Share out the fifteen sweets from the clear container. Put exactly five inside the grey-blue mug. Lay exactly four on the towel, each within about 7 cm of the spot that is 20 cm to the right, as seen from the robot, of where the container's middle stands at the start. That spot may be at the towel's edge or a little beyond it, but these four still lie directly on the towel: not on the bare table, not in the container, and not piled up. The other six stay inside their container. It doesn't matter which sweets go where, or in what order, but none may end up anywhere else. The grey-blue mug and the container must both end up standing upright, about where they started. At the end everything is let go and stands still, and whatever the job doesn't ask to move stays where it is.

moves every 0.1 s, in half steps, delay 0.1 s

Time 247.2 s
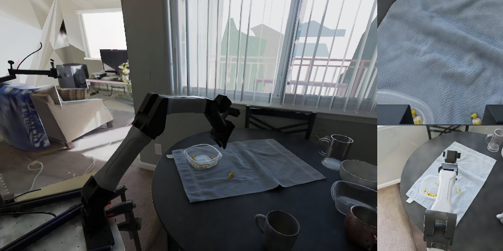C523 R539613453548582532561495421022

R403528523481544513500
R397536521477544511500
R395544519476542509500
R395548515474542503500
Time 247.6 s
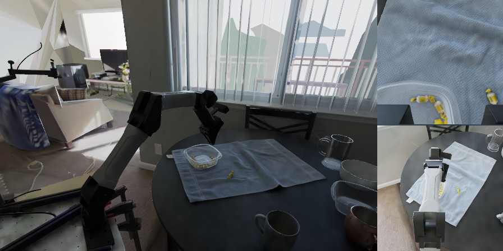C523 R528611458551584520547492412022

R395552509474542501500
R424550496478534501500
R434542495480530497500
R442534493482528493500
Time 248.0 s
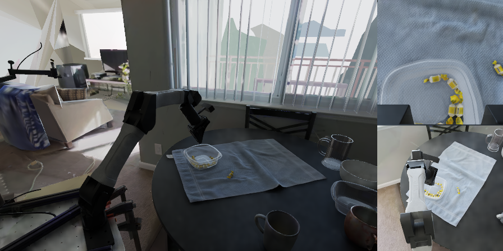C523 R513613464555583504532484407022

R442530495482528491500
R452530496484520493500
R450530499484516495500
R456532496486514495500
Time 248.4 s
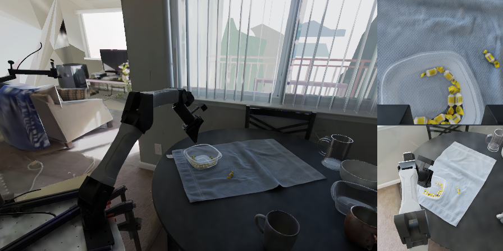C523 R508613464560580495520479404022

R460530494486512495500
R462530494486510495500
R462532496486508497500
R462532496486508497500
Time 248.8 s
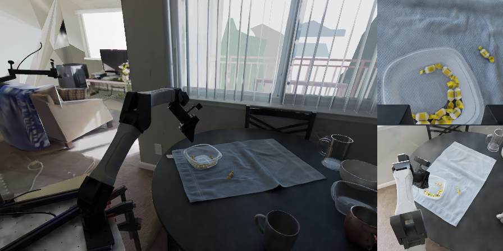C523 R504612465564577491514477404022

R464532498488508497500
R466530496488506497500
R470530496488504499500
R476530495490504501500
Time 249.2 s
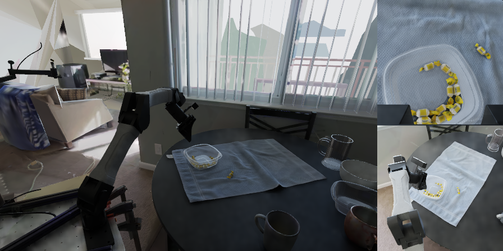C523 R501612466566574488511475404022

R480532495490502501500
R480534493490502503500
R480534495490500503500
R480534495490500503500
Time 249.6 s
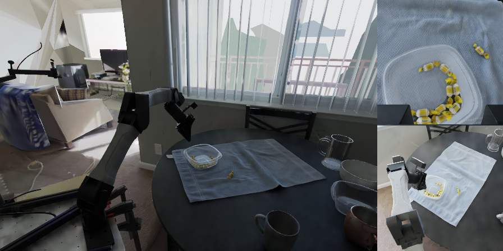C523 R501612466567574487509475404022

R482532495490500505500
R484526493490500503500
R492516494494500504500
hold
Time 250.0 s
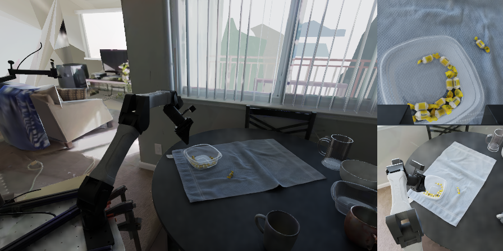C523 R499616465565574484510471405022

R502492500
R502492500
R502492500
R502492500
R502494500
R502494500
R502494500
R502494500
R502494500
R502494502
R502492502
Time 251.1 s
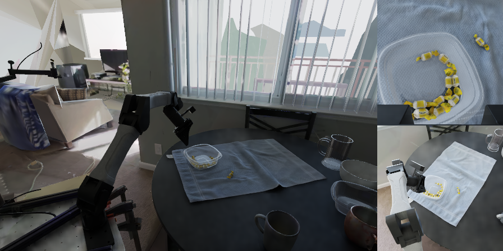C523 R498617465565574483510469405022

R500492504
R500492504
R526502501
R552514499
R574524498
R592534495504498500500
R596544495
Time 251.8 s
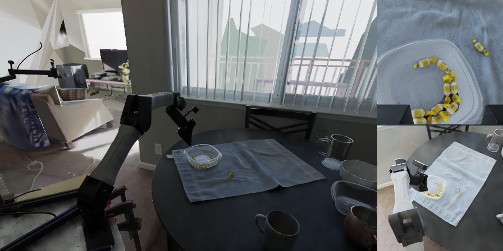C523 R504617463565574483509470405022

R592556499502494500500
R562556509500492502500
R544570510496492504500
R532580508494492508500
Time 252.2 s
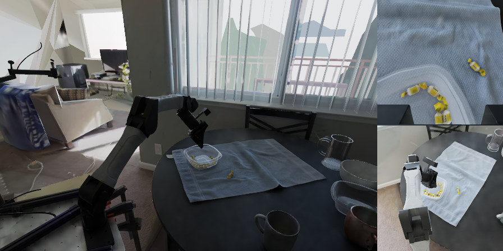C523 R517618460566573484508472404022

R532582506492492508500
R528572503494494508500
R522564501494496506500
R516556503496498506500
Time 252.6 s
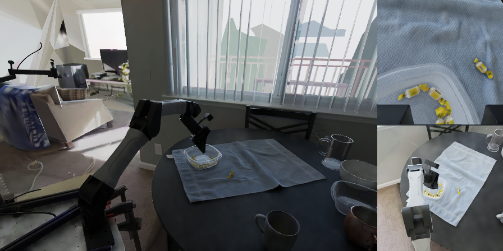C523 R519625460565574483511469406022

R512556507496498504500
R508560506496498506500
R508562502494498506500
R508560502494498506500
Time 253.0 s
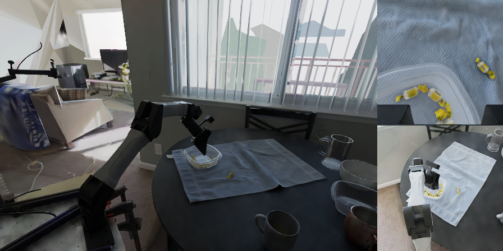C523 R520628459564574482511468406022

R508558502496498506500
R508554502496498506500
R508548504498498506500
R508546502498498504500
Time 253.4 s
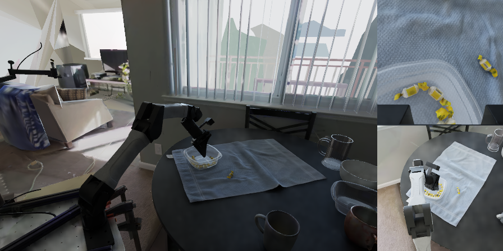C523 R520630459564575481512467406022

R508546502
R508544502
R506546498496498506500
R504544496494498506500
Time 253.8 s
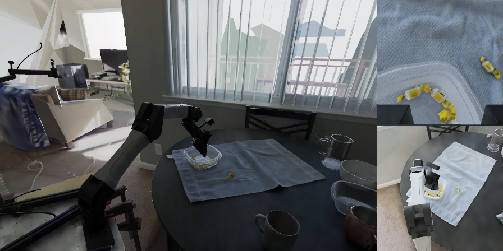C523 R520631460564575482512468406022

R502532496496500506500
R502510502
R504486508
R502478508
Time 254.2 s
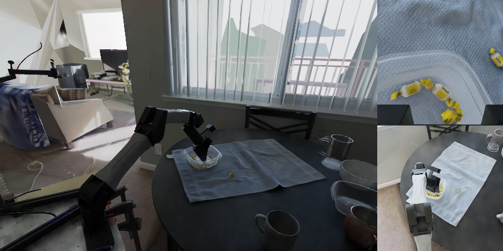C523 R521638459562576480513465407022

R500486502
R496494496
R494496494
R494496496
R494496496
R496496496
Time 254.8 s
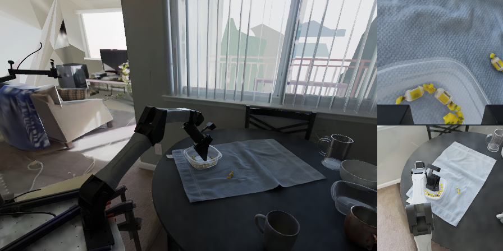C523 R521637460562576481513466407022

R496496498
R498494500
R500496500
R500494502
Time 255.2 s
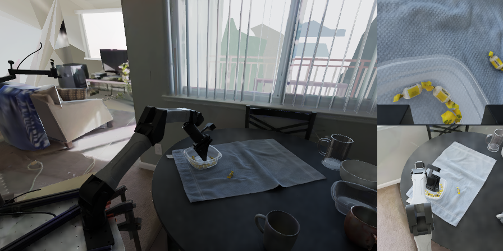C523 R521637459562576480513465407022

R500496502
R500496502
R500496502
R500496500
R502496500
R502496500
R500504500
R498510498498500500500
R498514498
R500516498498500500500
R500522496496500502500
R500528496
R498528496
R498528496
R498528496
R500528496
R500526496
R500526496
R500526498
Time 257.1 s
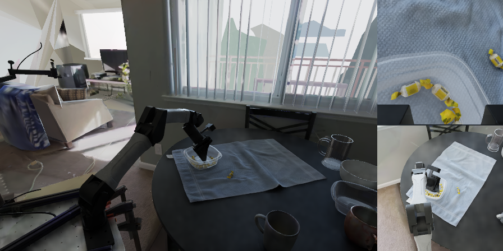C523 R520638458561576479514464408022

R500522500
R502516502
R502512500
R502504500
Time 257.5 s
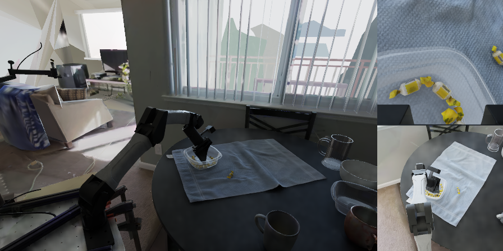C523 R520640458561577479514464408022

hold
hold
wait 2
R500502498498500500495
R500502498498500500495
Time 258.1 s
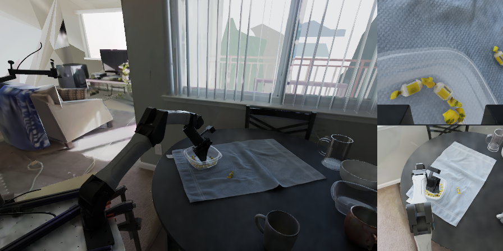C523 R520641458561577479514464408020

R500502498498500500495
R498500500500500502495
R500498500500500500495
R500496500500500500495
